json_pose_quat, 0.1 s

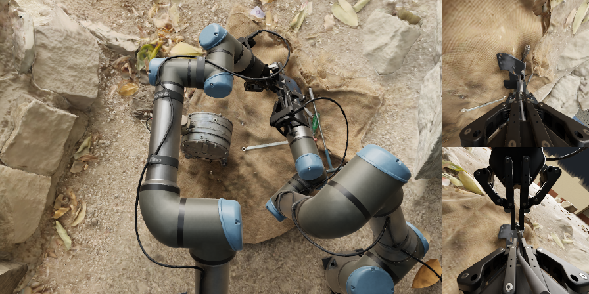R 627 -251 78, 89 -6 -45, 21 -83 52, 13. L 635 -217 120, -40 -56 -73, 21 -83 52, 10. Camera 352 33 1439, 11 -3 -99, -25 -97 0
{"right": {"position": [0.627, -0.251, 0.078], "rotation": [0.177, 0.819, 0.232, 0.493], "gripper": 0.013}, "left": {"position": [0.635, -0.217, 0.120], "rotation": [0.290, 0.928, 0.040, -0.229], "gripper": 0.010}}

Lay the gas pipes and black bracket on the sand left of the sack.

{"right": {"position": [0.627, -0.250, 0.078], "rotation": [0.175, 0.818, 0.236, 0.494], "gripper": 0.000}, "left": {"gripper": 0.000}}
